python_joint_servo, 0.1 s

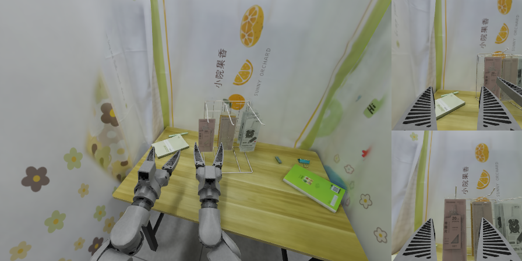R joints -59 4 -29 -75 -18 32 -38, 589 -30 209, 97 -4 25, -4 -100 2, 104. L joints 79 17 11 -117 -9 -5 8, 558 155 203, 99 -15 0, -15 -99 0, 105. Base. Camera 50 28 673, 82 0 -58, 0 -100 0
right.servo_j([-1.022, 0.064, -0.501, -1.307, -0.318, 0.563, -0.662])
right.gripper.move(0.104)
left.servo_j([1.376, 0.291, 0.194, -2.042, -0.153, -0.087, 0.147])
left.gripper.move(0.105)
base.move(0.000, 0.000, 0.000)

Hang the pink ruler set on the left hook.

right.servo_j([-1.082, 0.055, -0.500, -1.406, -0.313, 0.500, -0.641])
right.gripper.move(0.106)
left.gripper.move(0.106)
